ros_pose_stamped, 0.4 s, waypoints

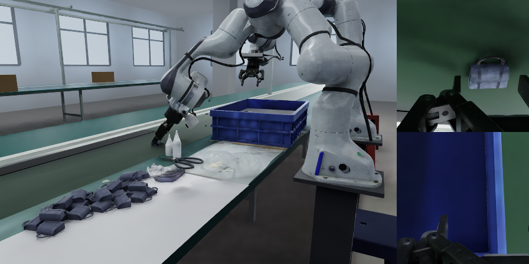R 545 -401 225, -4 46 -89, 100 9 0, 88. L 691 298 23, 53 21 -82, -35 94 1, 66. Camera -114 1270 335, 51 -83 -22, -85 -52 0
right_pose: {position: {x: 0.5446, y: -0.4007, z: 0.2250}, orientation: {x: -0.655, y: -0.717, z: -0.162, w: 0.174}}
right_gripper: {position: 0.0884}
left_pose: {position: {x: 0.6908, y: 0.2983, z: 0.0226}, orientation: {x: -0.167, y: 0.939, z: 0.060, w: 0.296}}
left_gripper: {position: 0.0665}

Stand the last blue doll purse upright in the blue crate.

right_pose: {position: {x: 0.5450, y: -0.4014, z: 0.2251}, orientation: {x: -0.654, y: -0.718, z: -0.162, w: 0.175}}
right_gripper: {position: 0.0882}
left_pose: {position: {x: 0.6925, y: 0.2985, z: 0.0187}, orientation: {x: -0.166, y: 0.940, z: 0.052, w: 0.294}}
left_gripper: {position: 0.0663}
